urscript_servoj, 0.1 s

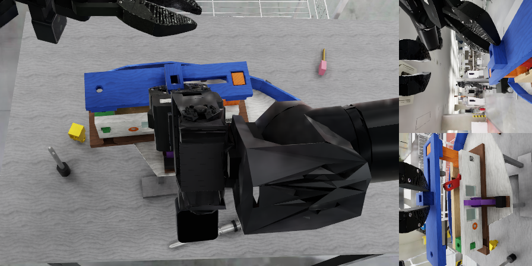R joints -99 -38 100 -131 47 6 85, 461 -27 323, 70 5 -71, -8 100 0, 25. L joints -90 34 -96 -70 -93 4 69, 499 -41 443, -28 -95 -12, 96 -29 0, 18. Camera 153 3 867, 40 -10 -91, -6 -99 8
servoj([-1.7259, -0.6582, 1.7455, -2.2940, 0.8156, 0.1038, 1.4759]) # right
rq_move(192) # right
servoj([-1.5722, 0.5902, -1.6753, -1.2294, -1.6163, 0.0775, 1.2068]) # left
rq_move(210) # left

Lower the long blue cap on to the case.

servoj([-1.7111, -0.6547, 1.7592, -2.2919, 0.8365, 0.1131, 1.4712]) # right
rq_move(255) # right
